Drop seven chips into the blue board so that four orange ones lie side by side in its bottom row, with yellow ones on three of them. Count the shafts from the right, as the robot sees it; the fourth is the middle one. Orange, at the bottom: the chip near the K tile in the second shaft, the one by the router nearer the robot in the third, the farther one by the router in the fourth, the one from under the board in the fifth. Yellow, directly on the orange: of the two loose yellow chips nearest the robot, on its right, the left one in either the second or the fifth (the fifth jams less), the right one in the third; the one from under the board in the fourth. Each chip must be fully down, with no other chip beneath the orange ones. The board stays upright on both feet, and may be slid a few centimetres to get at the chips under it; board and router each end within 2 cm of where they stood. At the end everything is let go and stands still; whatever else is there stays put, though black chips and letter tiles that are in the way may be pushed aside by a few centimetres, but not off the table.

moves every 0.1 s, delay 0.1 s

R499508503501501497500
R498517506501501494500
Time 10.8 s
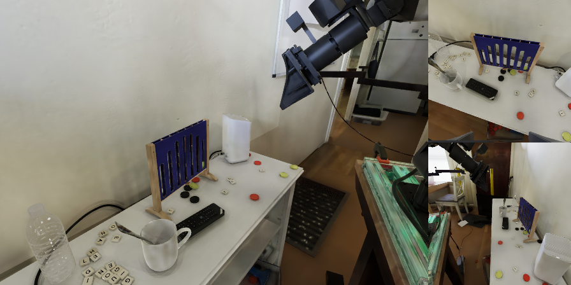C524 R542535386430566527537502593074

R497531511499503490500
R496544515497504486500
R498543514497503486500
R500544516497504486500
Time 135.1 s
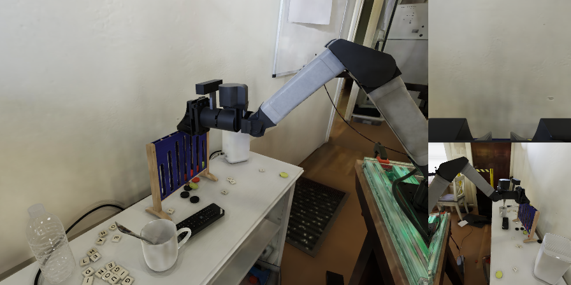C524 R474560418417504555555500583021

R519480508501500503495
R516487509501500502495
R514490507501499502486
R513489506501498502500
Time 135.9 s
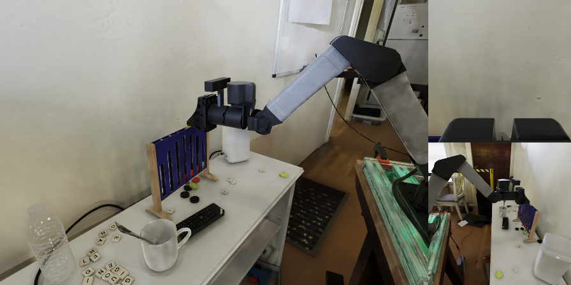C524 R479560422417503556556500583000

R508495503
R508498503
R507498502
R507499501
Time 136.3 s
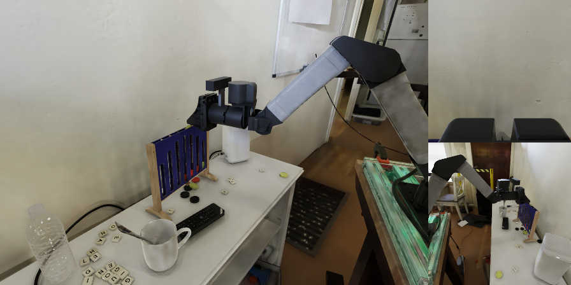C524 R479559423417501556556501583000

R507500501
R507500501
R507500501
R506498501
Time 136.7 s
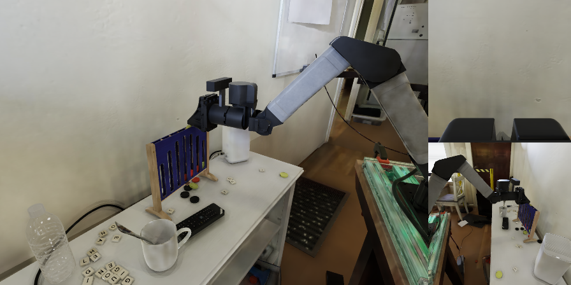C524 R480560422417502556556501583000

R503493501
R501490500
R501489500
R501490500
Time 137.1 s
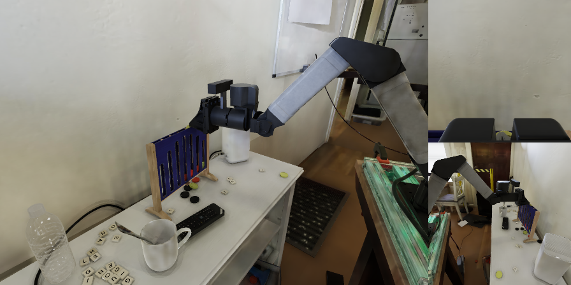C524 R481561423417503555555500583000

R501493500
R500498501
R500501501
R500502500
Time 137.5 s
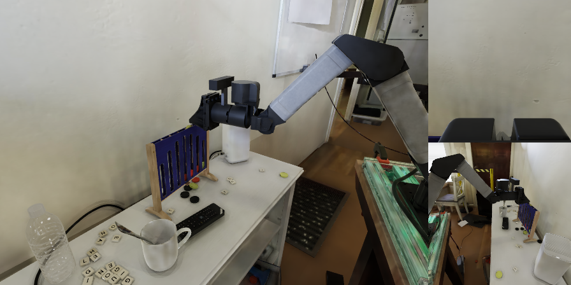C524 R481558423417501555555500583000

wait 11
R500504500
R500506500
R500509500499500499500
R500512500
R500514500498500498500
R500516500498500497500
R500516500498500497500
R500517500498500497500
R500516500498500498500
R500517500498500497500
R500517500498500497500
R500516500498500497500
R500516500498500497500
R500515500
R500512500
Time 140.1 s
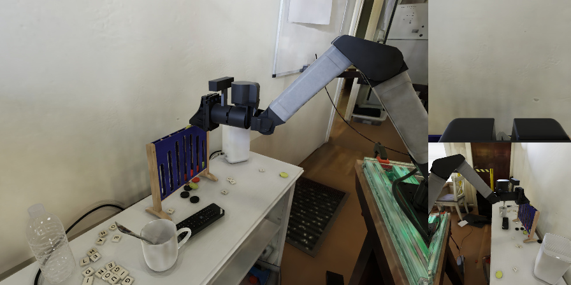C524 R481559423417501555555500583000

R500506500
hold
hold
hold
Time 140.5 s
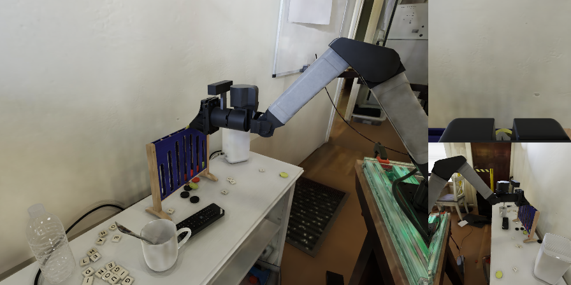C524 R481562423417504555555500583000

R499499501
R498499502
R497499502
R496498503
R495497503
R494497504
R494497504
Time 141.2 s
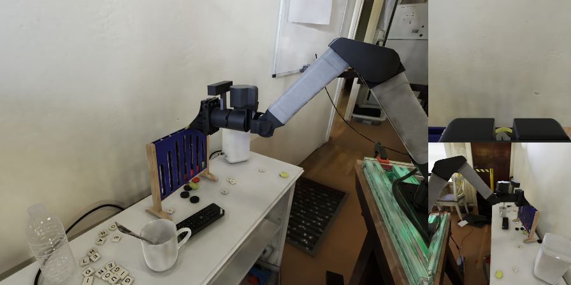C524 R481563423417504555555500583000

R495497504
R495497503
R496497503
R497498502
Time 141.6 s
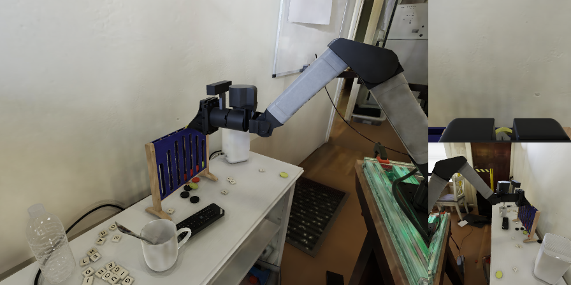C524 R480562423417504555555500583000

R498498501
R498498501
hold
hold
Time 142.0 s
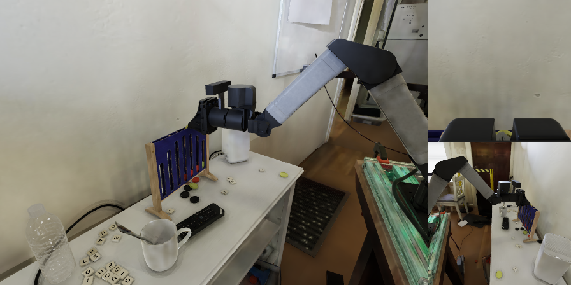C524 R480562424417504555555500583000

R500498500
R500498500
R500498500
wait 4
R500497500
R500496500
R501495499501500501500
R502494499
R503493498
R503492498
R504490497501500502500
R505488497
R505486497501500503500
R505484497502500503500
R505483496502500503500
R505483497502500503500
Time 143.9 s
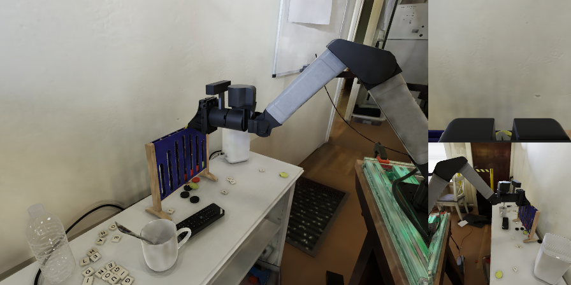C524 R480562424417503555555500583000

R505483497502500503500
R505483497
R505484496
R505484496
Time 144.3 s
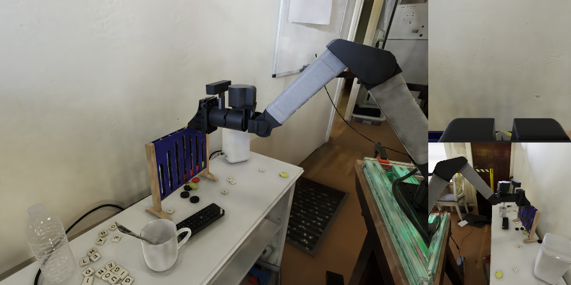C524 R480562424417503555555500583000

R505484497
R504484497
R502485498
R501490499
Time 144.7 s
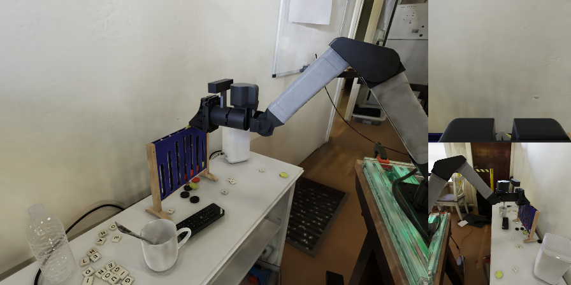C524 R481561423417502555555500583000

R501498499
R501503499
R500504499
hold
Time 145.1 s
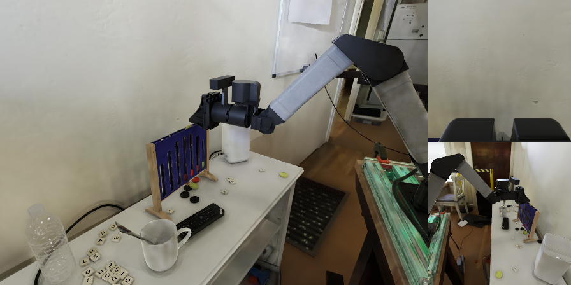C524 R481558423417500555555501583000

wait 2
R499500500497500495500
R498499501494500491500
R495492502491500487500
R490476504490500489500
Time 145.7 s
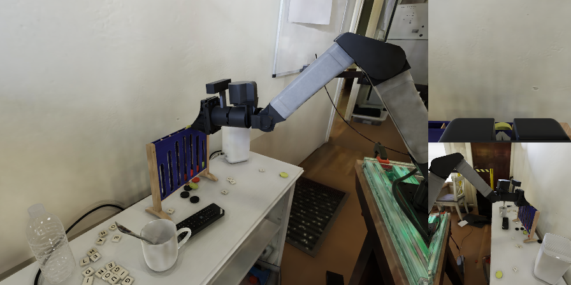C524 R483563423417511555555498583000

R487466505490500492500
R487464506490501493500
R489472506490501493500
R489481507490501493500
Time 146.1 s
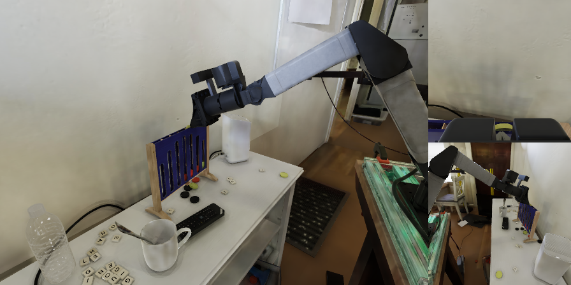C524 R482563422423537552555496584000

R490495507491501494500
R490511507492501495500
R493523505494500496500
R495525504495500497500
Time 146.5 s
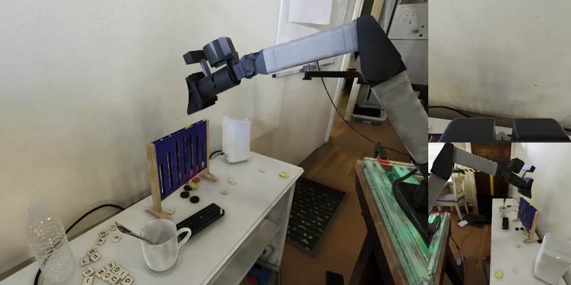C524 R480553423426546550555498583000

R496521504496500498500
R497517504496501498500
R497517504496501498500
R497516505497501499500
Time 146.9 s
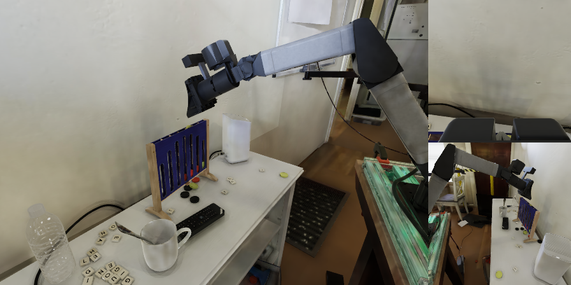C524 R479555423427547549555498584000

R497514504
R498509502
R498502501
R498497500
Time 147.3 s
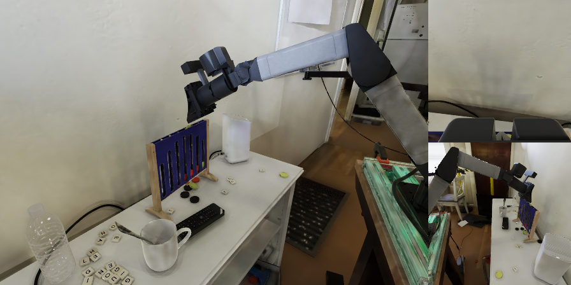C524 R479559424428550548555499583000

R498496500
R499497500
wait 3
R500501500
R500503500499500499500
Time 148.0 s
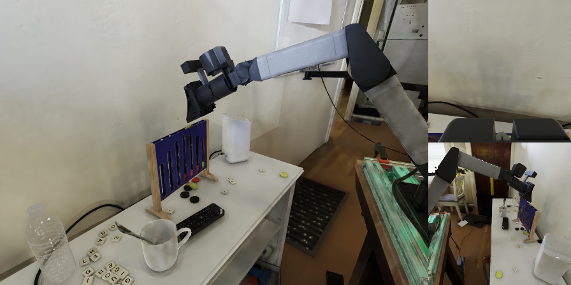C524 R479559424427549548555500583000

R501506499
R501508499
R501511499
R502512499499500497500
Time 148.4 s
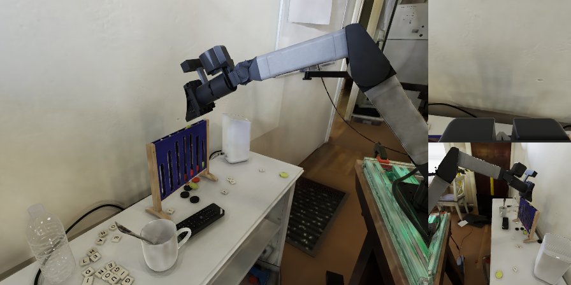C524 R478558425427548548555500583000

R502513499499500497500
R502512499499500497500
R502511499
R502510499
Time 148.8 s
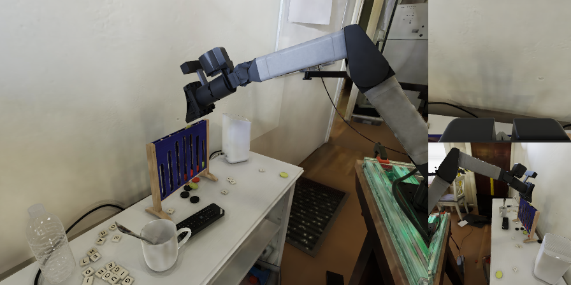C524 R478559425427549548555500583000

R502509499
R502509499
R502509499
R502508499
R502506499
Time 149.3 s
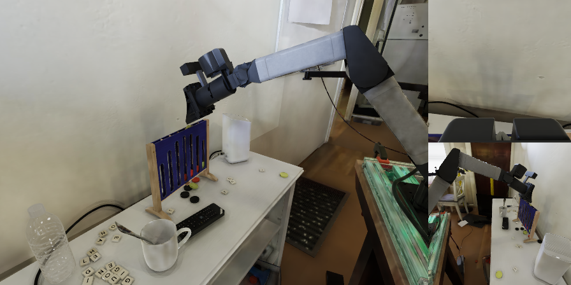C524 R478560425428550548555500583000

R502504499
R501503500
R501503500
R501502500
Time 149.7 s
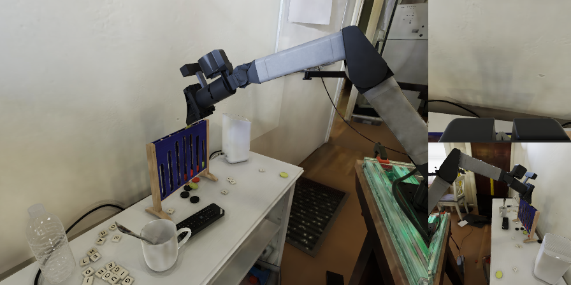C524 R479561424428551548555500583000

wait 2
R500502500
R500503500
R500504500
R500505500
R500506500499500499500
R500507500
R500507500
R500507500
R500507500
R500507500
R500507500
R500507500
R500507500
R500507500
R500507500
R500506500
R501506499
R501506499
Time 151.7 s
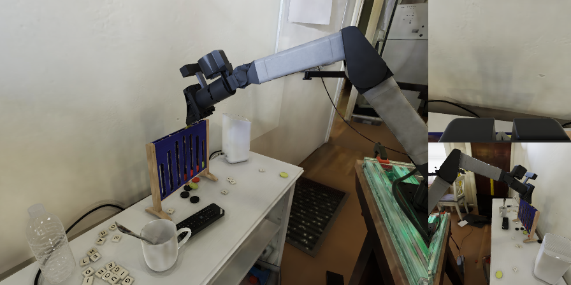C524 R478561425428550548555500583000

R501503499
R501500499
R501495499500500500500
R501490499501500501500
R502484499501500502500
R502478499502500503500
R502474499502500504500
R503469499503500504500
R507470495505500508514
R512471491507500511506
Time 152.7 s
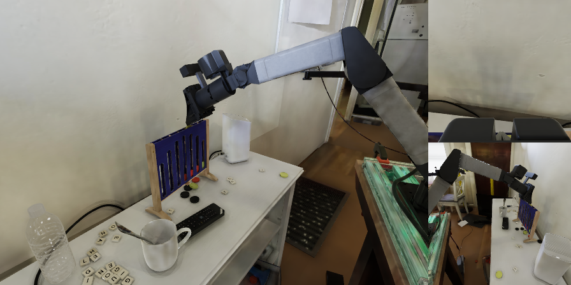C524 R478561425428550548555500583001

R519475485509500514508
R524477482511500515500
R525482480512500516512
R522481479514501518500
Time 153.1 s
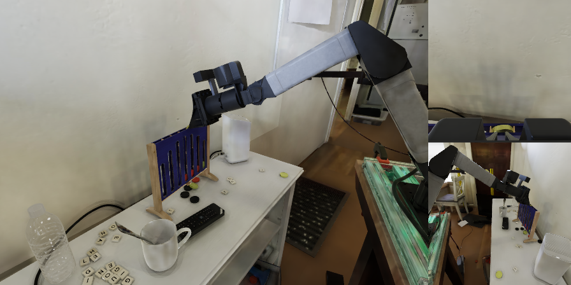C524 R483564422421535551555502583010

R516478481516501521510
R512478484516501522507
R506485491516502521510
R502500495514502517505
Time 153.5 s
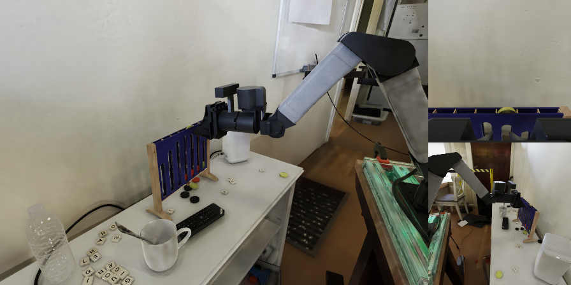C524 R487564418416505554554503584022

R502513495509502508500
R500513496507502505500
R495496498508502508500
R492488498508502510500
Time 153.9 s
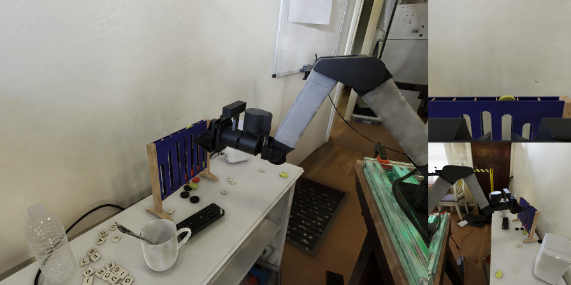C524 R487573417416491554554502584026

R490484499507502509500
R489478500506501509500
R488473500506501510500
R489471500506501510500
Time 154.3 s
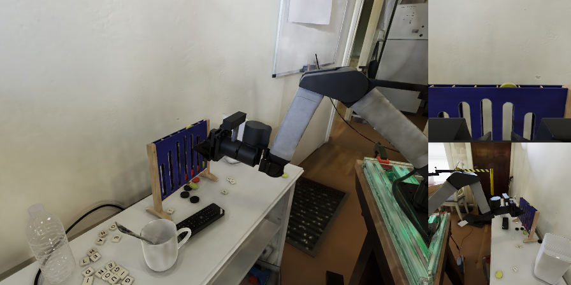C524 R486578417417486554554500584026

R490474500506501509500
R490475500506501509500
R491473499505501508505
R492471498504501507500
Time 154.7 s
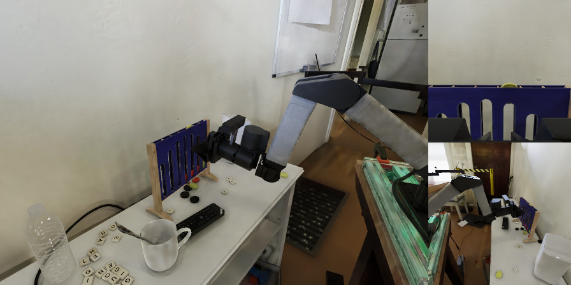C524 R484579418418482554555500584027

R493468498504501507500
R493467498504501507500
R494469498504501506500
R494469498504501506500
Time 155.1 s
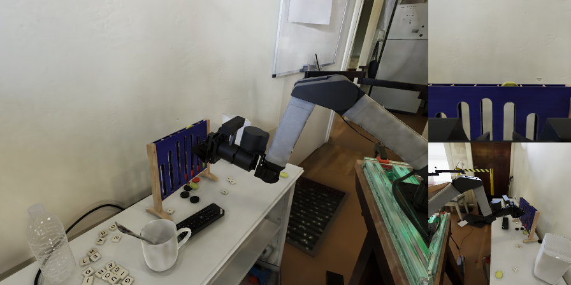C524 R484579418418481554555500584031

R495472498503501506500
R497475499502501505500
R499479501501501504500
R499481501501501503500
